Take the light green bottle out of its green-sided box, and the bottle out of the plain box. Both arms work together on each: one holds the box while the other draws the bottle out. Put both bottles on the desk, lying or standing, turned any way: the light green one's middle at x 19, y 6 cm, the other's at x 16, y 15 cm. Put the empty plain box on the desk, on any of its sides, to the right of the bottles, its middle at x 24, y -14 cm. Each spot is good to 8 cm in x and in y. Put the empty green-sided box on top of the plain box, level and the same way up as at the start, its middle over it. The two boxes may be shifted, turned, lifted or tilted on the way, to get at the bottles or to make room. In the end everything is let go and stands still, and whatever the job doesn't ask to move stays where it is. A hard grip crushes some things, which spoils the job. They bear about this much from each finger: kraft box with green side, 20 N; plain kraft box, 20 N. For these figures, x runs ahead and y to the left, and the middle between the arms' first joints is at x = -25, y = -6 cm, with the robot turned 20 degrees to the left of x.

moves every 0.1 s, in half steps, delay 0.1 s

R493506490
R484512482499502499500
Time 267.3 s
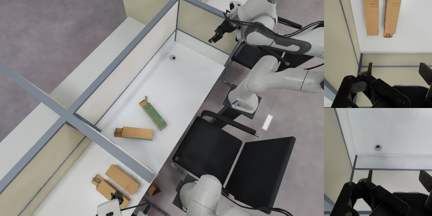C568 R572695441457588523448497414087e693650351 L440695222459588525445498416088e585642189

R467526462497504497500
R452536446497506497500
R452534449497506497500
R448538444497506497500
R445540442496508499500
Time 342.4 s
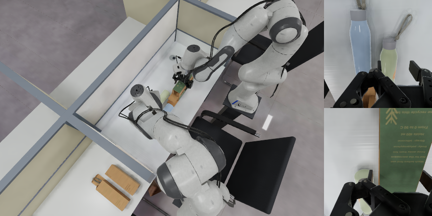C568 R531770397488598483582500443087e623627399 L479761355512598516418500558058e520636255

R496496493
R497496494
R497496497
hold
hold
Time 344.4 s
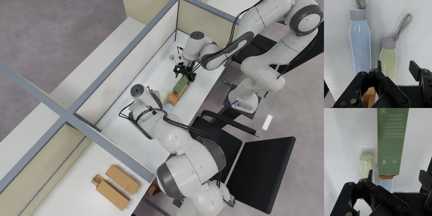C568 R531746395488598482582499442087e644628410 L479760356512598516418500558058e520636255

R495488509
R495488509
R495488509
R495488509
R496490504
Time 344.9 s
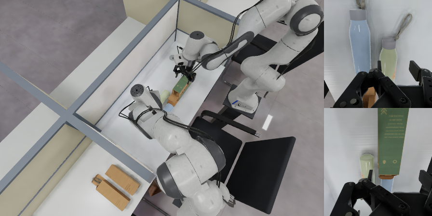C568 R531745396488598483582500442087e644628410 L479761356512598516418500558058e520636256

R499494501
hold
hold
hold
hold
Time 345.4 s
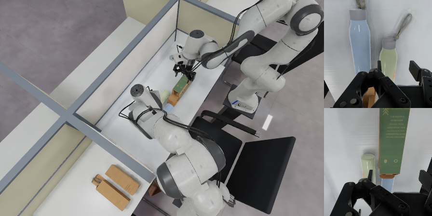C568 R531744396488598483582500443087e645628411 L479761356512598516418500558058e520636256

hold
hold
hold
hold
hold
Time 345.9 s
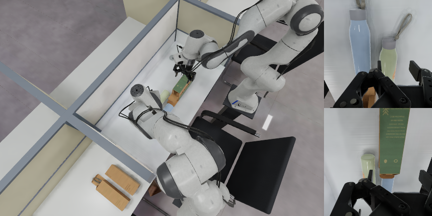C568 R531744396488598483582500443087e645628411 L479761356512598516418500558058e520636256

hold
hold
hold
hold
hold
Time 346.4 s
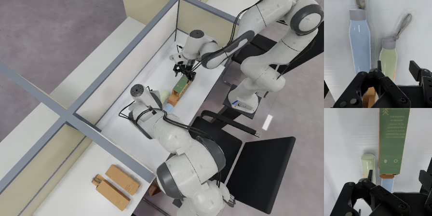C568 R531744396488598483582500443087e645628411 L479761356512598516418500558058e520636256

done
